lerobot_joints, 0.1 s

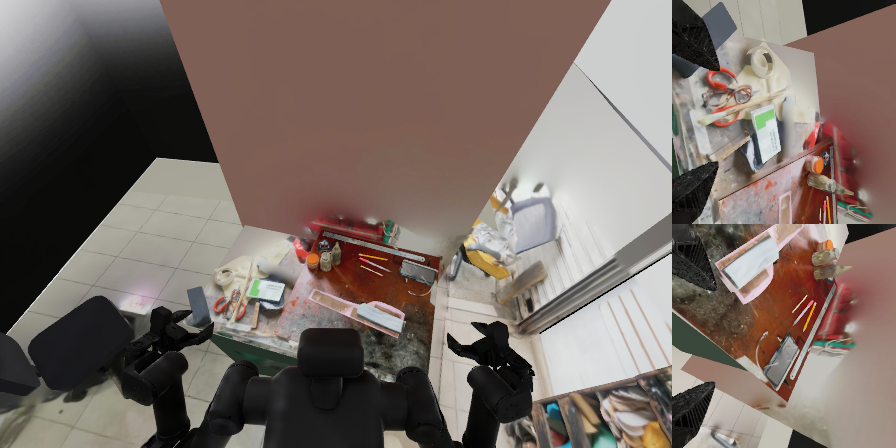R joints 23 -24 -70 -153 6 74 96, 268 -441 175, 75 29 -60, 39 -92 3, 95. L joints 22 26 69 -150 -5 74 -96, 276 440 165, 75 -33 -58, -39 -92 1, 95. Camera -108 -12 1156, 64 0 -77, 3 -100 2
{"right_j1.pos": 22.9, "right_j2.pos": -24.3, "right_j3.pos": -70.1, "right_j4.pos": -152.6, "right_j5.pos": 6.1, "right_j6.pos": 74.1, "right_j7.pos": 95.9, "right_grip.pos": 100, "left_j1.pos": 22.0, "left_j2.pos": 25.7, "left_j3.pos": 69.1, "left_j4.pos": -150.2, "left_j5.pos": -5.4, "left_j6.pos": 74.2, "left_j7.pos": -95.5, "left_grip.pos": 100}

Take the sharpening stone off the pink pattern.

{"right_j1.pos": 22.9, "right_j2.pos": -24.3, "right_j3.pos": -70.1, "right_j4.pos": -152.6, "right_j5.pos": 6.1, "right_j6.pos": 74.1, "right_j7.pos": 95.9, "right_grip.pos": 100, "left_j1.pos": 18.8, "left_j2.pos": 24.8, "left_j3.pos": 64.2, "left_j4.pos": -148.0, "left_j5.pos": -3.8, "left_j6.pos": 73.0, "left_j7.pos": -93.9, "left_grip.pos": 100}
